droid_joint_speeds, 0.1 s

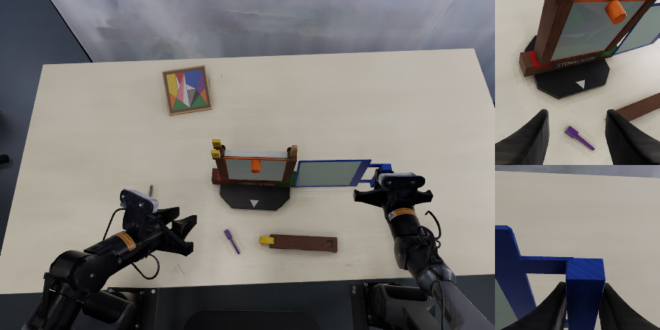R joints -5 66 -8 -4 -22 0, 278 -317 140, 86 -6 -50, -5 -100 5, 22. L joints -18 42 -28 -34 40 17, 172 140 221, 53 -56 -64, -47 -82 33, 39. Camera 7 6 907, 37 0 -93, -3 -100 -1

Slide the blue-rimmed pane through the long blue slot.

[0.02, 0.01, 0.01, 0.06, -0.01, -0.05, 1.00, 0.00, 0.00, 0.00, 0.00, 0.00, 0.00, 0.60]
